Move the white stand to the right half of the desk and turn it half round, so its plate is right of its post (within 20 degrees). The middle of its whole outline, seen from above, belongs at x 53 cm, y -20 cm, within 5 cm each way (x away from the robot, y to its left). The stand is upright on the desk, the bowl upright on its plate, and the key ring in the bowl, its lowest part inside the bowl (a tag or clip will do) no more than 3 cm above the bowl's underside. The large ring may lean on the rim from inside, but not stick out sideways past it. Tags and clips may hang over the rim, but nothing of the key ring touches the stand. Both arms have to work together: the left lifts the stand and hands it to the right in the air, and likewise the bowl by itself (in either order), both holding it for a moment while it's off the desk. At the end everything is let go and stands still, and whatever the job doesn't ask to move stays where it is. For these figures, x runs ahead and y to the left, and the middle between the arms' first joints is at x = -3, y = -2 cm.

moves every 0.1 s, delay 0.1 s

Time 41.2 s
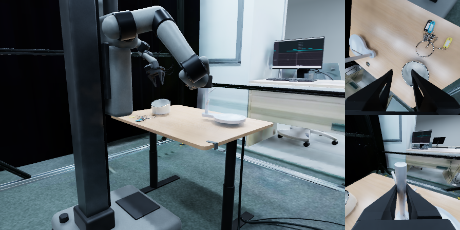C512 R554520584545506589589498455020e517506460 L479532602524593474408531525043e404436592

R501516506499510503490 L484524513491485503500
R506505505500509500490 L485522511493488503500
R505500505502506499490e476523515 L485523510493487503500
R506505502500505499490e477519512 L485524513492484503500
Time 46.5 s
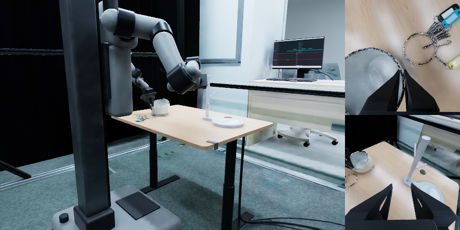C512 R536531564515557580599489489044e512506444 L469569613530589466407519469010e408459599

R492501485483491499500 L507478494
R492501486484491499500 L516477484500498498490
R490501488485491500500 L520480475501497498490
R492500492490494501500 L515486478
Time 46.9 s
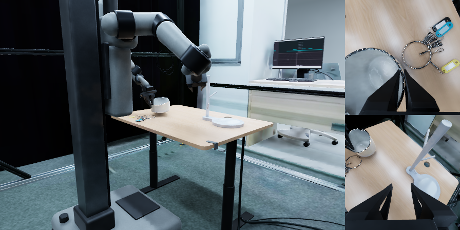C512 R532533557507575566599488503044e521492445 L472564606529590467407518468010e406455598

R495499494491495501500e512476506 L517488479500498497490
R493503492489495501500e513473508 L517491477500497498490
R497501490488495499500 L521488470500497498490
R500499492491495499500 L522488466500498498490
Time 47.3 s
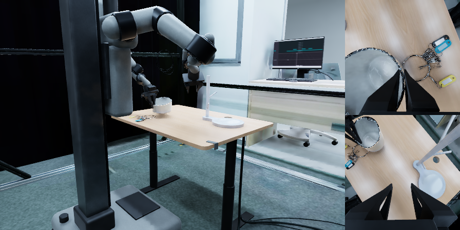C512 R529533554502584555599490512044e526485448 L475563595530590468408518465010e405452597

R496501493491495501500 L523489467500498498490e501498500
R498503493491496500500e507480509 L523489466500498497490e502500500
R499500497494497500500e507479508 L521490466500498497490
R502497500497498499500 L518493466500497499490
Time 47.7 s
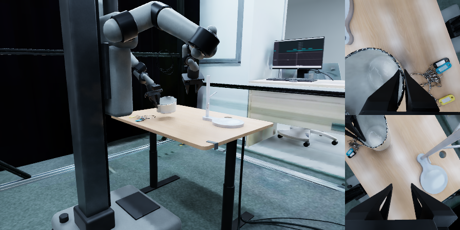C512 R526535550497590544598493520044e528479450 L482561582532590470409519462010e407452597

R503497500 L520491465
L523489464499498498490
R499502500e502486503 L522490464500498498491
R500502500e503483503 L520492464500498498490
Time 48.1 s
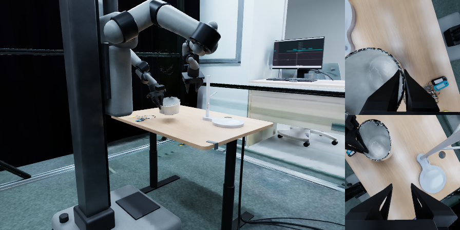C512 R525535550496590543597494522044e529475451 L488560569532590472411519458010e411454598

R506498501 L520492462
R505498502 L519492462499498499491
R499502500 L519492464
Re502486503 L515492475
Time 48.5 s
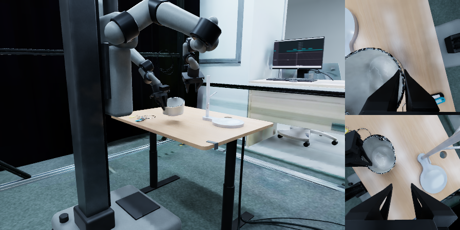C512 R527534550497590543598493521044e529472452 L494558556533591474412519456010e418457598

Re502484503 L512493479499499498490e508510500
R502498500 L511494482e507511500
R503499500 L511495481
R499502499 L509495480
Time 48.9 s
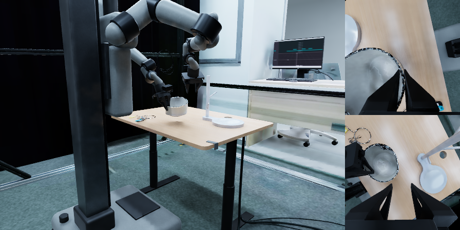C512 R527534551498590543598492521044e529469452 L497558550534590474413520455010e421461598

Re501487503 L509493485499499499490
Re501486504 L508493488
R502498500 L507494489
R502498501 L507495491
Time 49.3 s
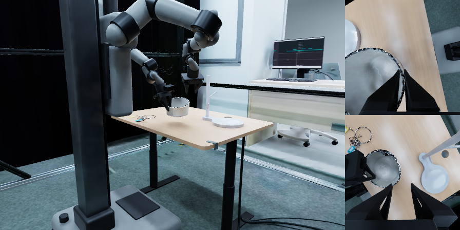C512 R527534550498590543598493521044e530467452 L498557546534590474413519454010e424463597

L507495492
L507495492
Re500488503 L506495492
Re500487504 L506494493
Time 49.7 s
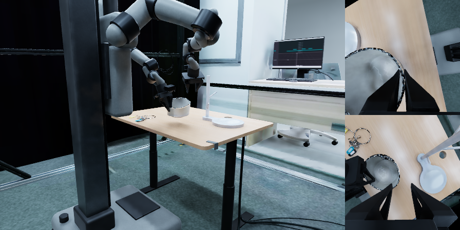C512 R526535550497590543598493521044e530466452 L499557544534590474413519454010e425464597

R502498500 L505494495
R502498501 L505495496
L505495497
R498501500 L505495497
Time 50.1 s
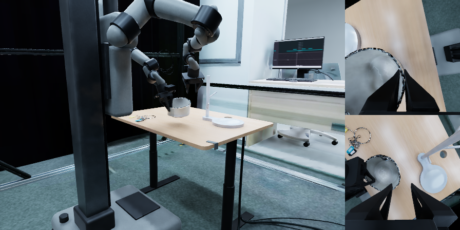C512 R527534550498590543598493521044e530463453 L500557543534590474413519454010e426464597

L503496498
L502497498
L501498500
hold
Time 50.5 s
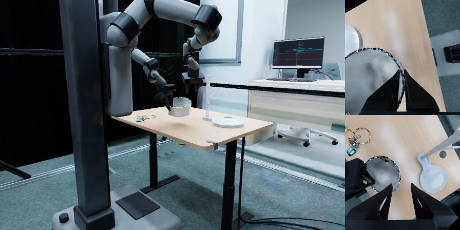C512 R527534550498590543598493521044e530463453 L500556542535590473413520454010e426464597

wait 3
R500503500
R500506501499500500500
R499513503
R497518506
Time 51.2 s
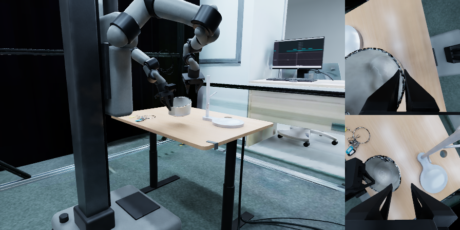C512 R527536551498590543598493520044e530464454 L500556542535590473413520454010e426464597

R496523507
R496522507
R496518507
R498511505
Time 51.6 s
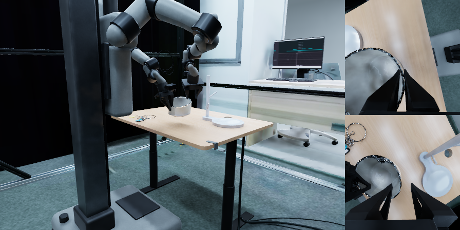C512 R526543553498591542598493520044e530469457 L500556542535590473413520454010e426464597

R498510504
R499509505
R498510505
R498508504
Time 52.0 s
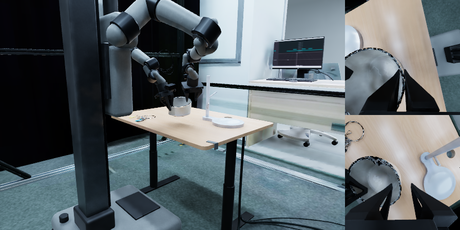C512 R527547555498591542598493520044e530472459 L500556542535590473413520454010e426464597

R498508503
R498506502
R497506502
R498506503
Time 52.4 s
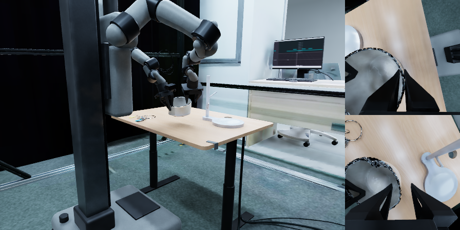C512 R526549556498591542598493520044e530474460 L500556542535590473413520454010e426464597

R498506503
R498504502500499500460
R498502501500499501460
R498502500500499501470
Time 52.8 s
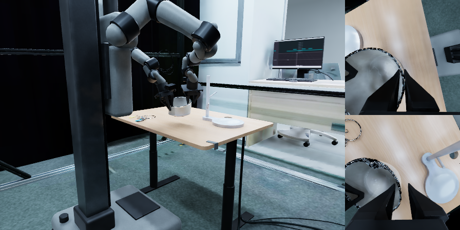C512 R526550556497591542598493521009e530475460 L501556543535590473414520454010e426464597

R501501500500500500490
R501501500499500499493
R500501499499500500493
R500501500500500500493
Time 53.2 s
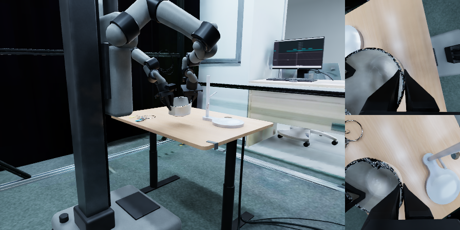C512 R526550557497591542598494521007e530475460 L501556543535590474414520454010e426464597

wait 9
L499497500500499500527
L498494502500499500527
L494486505500500500522
R499497501 L490483513501500501505
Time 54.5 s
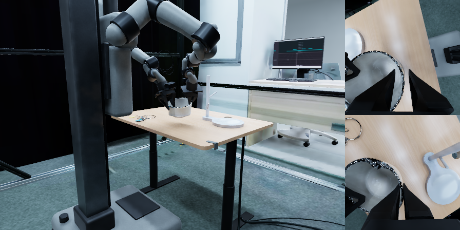C512 R525551556497591542598494521007e530475460 L501552542536589473414522454034e425461597

R506497499500502500493 L485484517502504501500
R512497497500503500493 L482489519503508502500
R524497493501507500493 L480501527506513502500
R533498488500510500493 L482507530507516501500
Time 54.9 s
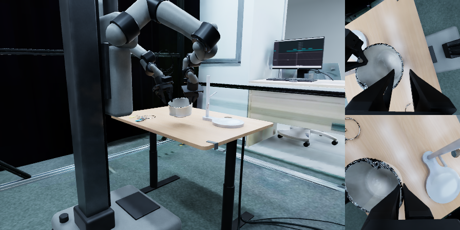C512 R529551554499591541598494517007e530475459 L496546547534590471409523465034e419452597

R536498486500511500493 L482512531507516502500
R535498486501511500493 L483512531507515502500
R526498491501508500493 L488509522505511501500
R527499490501508500493 L487510522505511502500
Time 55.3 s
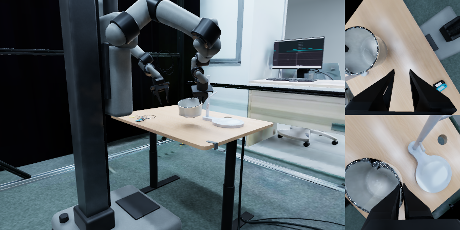C512 R543551549505591541600493504007e530472456 L491549557528592472404525487034e415447596

R530499489501509500493 L484512523506515502500
R526498492501508500493e499503494 L486511523506511502500
R528498490500508500493e499504495 L486510523506511502500
R528499488500509501493 L484511523506515502500
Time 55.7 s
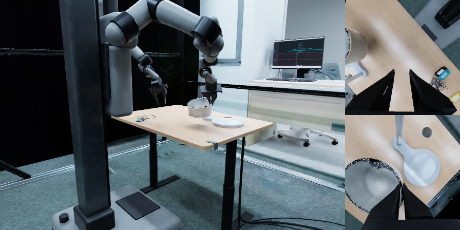C512 R554550546511591541599492492007e530472454 L487552563522594473403525507034e414445595

R522501489500508501493 L486511523505511502500e496502501
R527500489500509500493 L486510522505511502500e496502501
R531499491501510501493 L483512523506514502500
R527498494501508500493 L486512521505511502500
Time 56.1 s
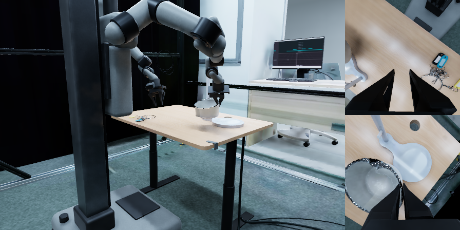C512 R565551540514591538598493480007e530473454 L482555571517596476407523527034e414445595

R527498502501510500493 L486511521505511502500
R527500510501512501493 L484512522506515502500
R525498510502510500493 L486511520505511501500
R524499513501510500493 L490508518504511500500
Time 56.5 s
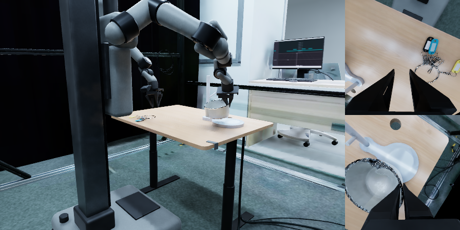C512 R577551541520591536594493466007e531477458 L476559579511597481412519543034e414445595

R527500518501513500493e502523528 L488509520505514501500
R526498521502512499493e501522528 L488510521505512501500
R519502520502509500493 L488510521505513500500
R516510516501509501493 L485512524506517501500
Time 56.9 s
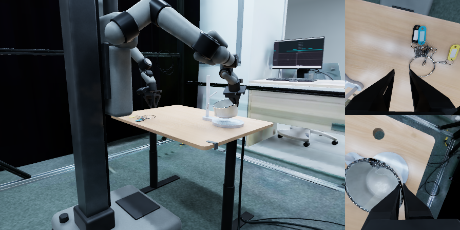C512 R585553546525591533587494452007e531483466 L473561586508598484422516560034e416445595

R515508511501507499493 L482513528507519501500
R510503510501503498493 L483513528507519501500
R504501508 L484512525506518501500
R503499508 L486511522505515501500
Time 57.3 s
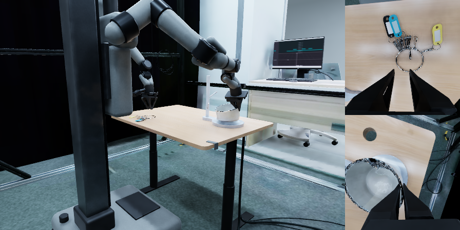C512 R589558547527592530584493446007e530486472 L466565597504600493441508580034e418446595

R503498505e498507501 L488509516504512501500
R502498504e498507501 L492507509502506501500
R499499504 L493506507502505501500
R496500506 L493507508502507501500
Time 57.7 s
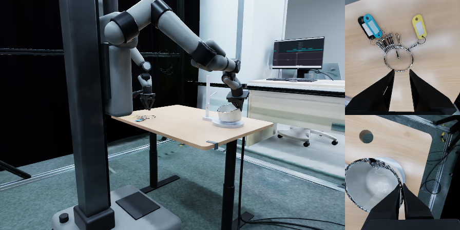C512 R591558547530591530583491445007e530488473 L464567601503600497451504587034e419446595

R496500506 L492507509502507501500
R496500506 L493506508501505501500
R496501504 L493506506501504501500e496505502
R497501503 L494506505501503501500e496505502
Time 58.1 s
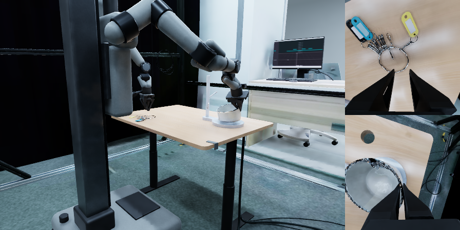C512 R590558548529591530584492446007e530488473 L462568604501600499458502591034e419447595

R498501503 L493505504501502500500
R498500503 L493504506502503500500
R497501503e497508500 L494504506501503500500
R497501503e497509500 L496504504
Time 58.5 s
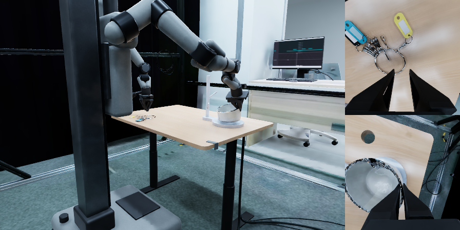C512 R591558548529591530583492446007e530488473 L461569605502600500462501593034e419448596

R498500504 L496504502
R497501503 L496504503
L496503502
L497503502
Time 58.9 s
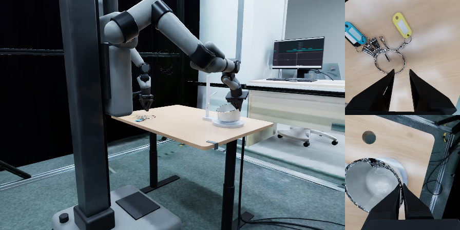C512 R590558549528591531584492446007e529490473 L461569606502600500462501593034e419448596

L498503501
L499502501
hold
hold
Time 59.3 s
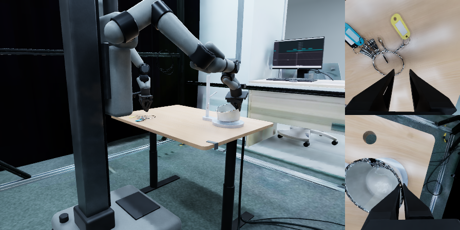C512 R590558549528591531584492446007e529490473 L460570606502600500462501593034e419448596

hold
L500502500
L500504501500501500500
L500505502
L501506501
L502506500
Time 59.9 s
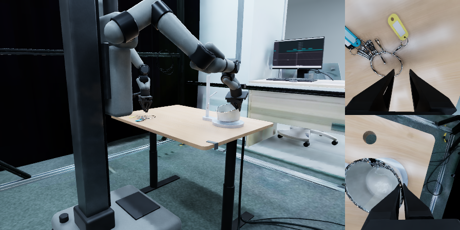C512 R590558549528591531584493446007e529490473 L460572607501600500463500593034e419449596

L502506500501501501500
L502505500
L502505501
L501505502
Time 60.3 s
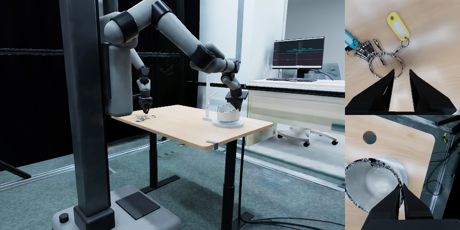C512 R590558549528591531584493446007e529490473 L460574607501600500463500593034e420451596

L502504502
L502504500
L502505500
L501505501
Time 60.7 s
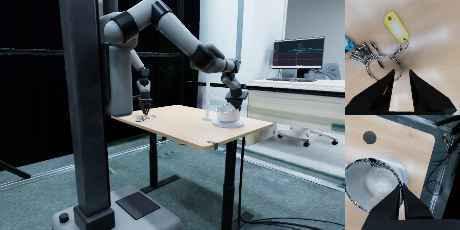C512 R590558549528591531584493446007e529490473 L459576607500600500463500593034e421453596

L501504501
L502503501
L503504501
L503505501
